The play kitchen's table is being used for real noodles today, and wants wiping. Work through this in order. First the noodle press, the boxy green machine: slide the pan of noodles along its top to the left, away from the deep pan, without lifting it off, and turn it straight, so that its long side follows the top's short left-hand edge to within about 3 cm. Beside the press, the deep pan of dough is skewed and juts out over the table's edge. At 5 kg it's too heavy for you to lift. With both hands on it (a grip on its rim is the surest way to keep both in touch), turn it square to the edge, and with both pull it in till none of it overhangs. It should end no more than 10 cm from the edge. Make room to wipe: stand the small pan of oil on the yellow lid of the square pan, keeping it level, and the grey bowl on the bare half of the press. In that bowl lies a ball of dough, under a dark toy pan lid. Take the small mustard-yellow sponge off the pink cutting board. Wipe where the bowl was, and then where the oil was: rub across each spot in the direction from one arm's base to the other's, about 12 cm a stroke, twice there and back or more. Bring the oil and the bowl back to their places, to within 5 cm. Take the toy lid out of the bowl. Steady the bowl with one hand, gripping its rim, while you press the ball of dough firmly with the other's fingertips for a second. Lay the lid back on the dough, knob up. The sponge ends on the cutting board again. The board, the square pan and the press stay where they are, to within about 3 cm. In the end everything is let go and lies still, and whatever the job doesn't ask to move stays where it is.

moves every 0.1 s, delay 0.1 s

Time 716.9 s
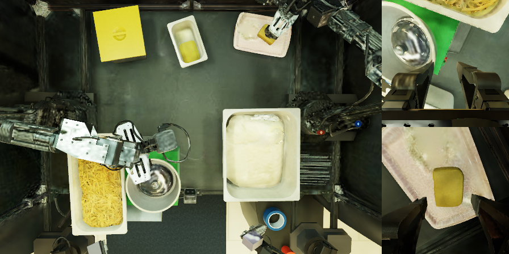C593 R576699328490599505561502579062 L462655221505598482469519593037

L503495490498504499500
L503495490499504499500
L503495492499503499500
L504495495499502498500
L505494497
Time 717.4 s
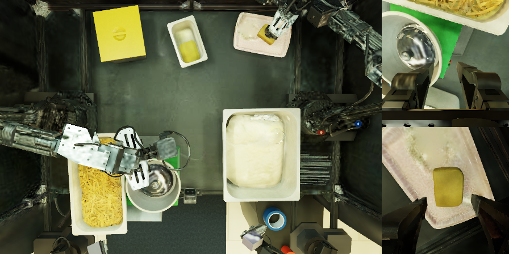C593 R576699328490599505561502579062 L461655217503598481474519595037

L505495498
L505495498
L505494498
L504496499
L503498499
L502499500
hold
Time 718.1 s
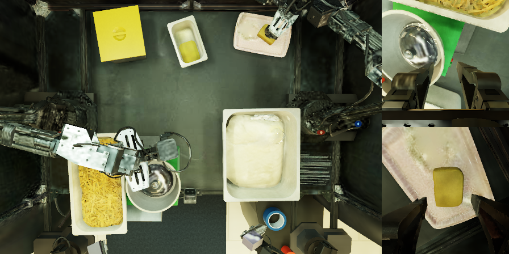C593 R576699328490599505561502579062 L462654217504598480475520595037

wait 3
L501510498
L501520495
L500527494
L498529494
L498526495
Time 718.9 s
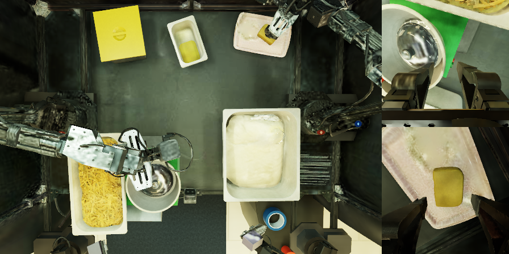C593 R576699328490599505561502579062 L464660215506598480475521594037

L498523496
L497515497500501502483
L496509499500500502483
L496505500500500501490
L496504500
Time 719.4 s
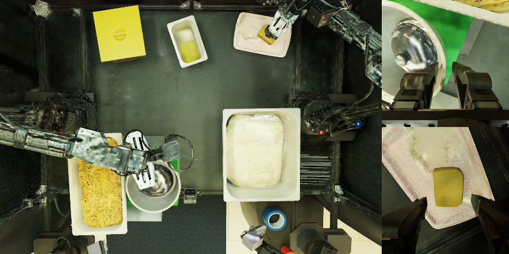C593 R576699328490599505561502579062 L464665214505598480475521594021

L496504500
L496503500
L497502500
L498500500500500500479
L499500500500500500479
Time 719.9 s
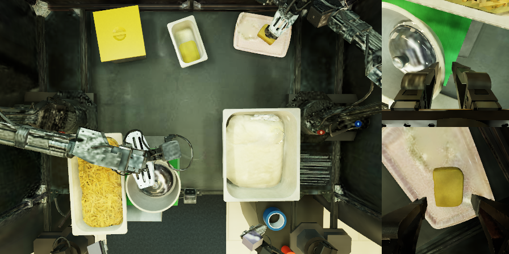C593 R576699328490599505561502579062 L463666214504598479475521594009

L500499501500500500492
L500499501500500500493
L500499501500500500493
L499499501500500500493
L500483501
L500467501
L502469499
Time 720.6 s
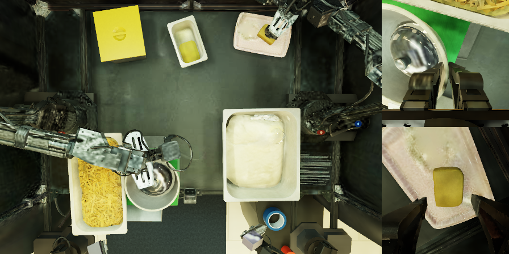C593 R576699328490599505561502579062 L462663214502598481475519595008

L504479498
L504488499499499497493
L504490498499499497493
L504490498499499497493
L504490498498499497493
